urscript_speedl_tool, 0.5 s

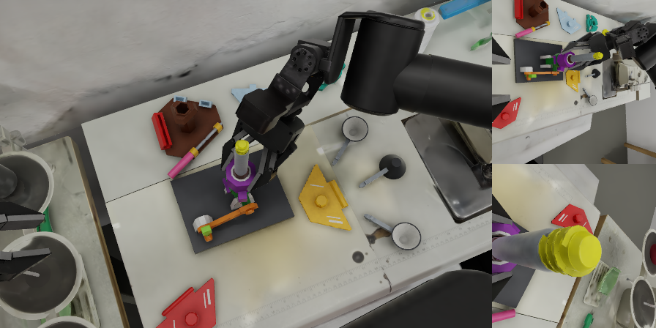R -6 661 228, -47 71 -53, -77 -3 63, 46. L -229 465 87, 68 70 22, 31 0 -95, 32. Camera 799, 0 94 35, 100 0 0

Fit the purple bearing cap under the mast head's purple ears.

speedl(in_tool([-0.008, 0.001, 0.008, 0.00, 0.00, 0.00]), a=5) # right
rq_move(254) # right
speedl(in_tool([0.000, 0.000, 0.000, 0.00, 0.00, 0.00]), a=5) # left
rq_move(175) # left
